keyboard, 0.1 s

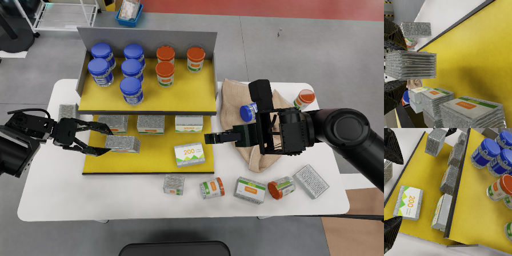R 103 626 287, -54 78 31, 83 42 38, 82. L -228 726 299, 82 56 4, 5 -15 99, 46. Camera 866, 5 89 44, 100 -6 0

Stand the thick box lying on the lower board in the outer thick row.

R> d2 L> a3 f1 w3 q1 j1 x45
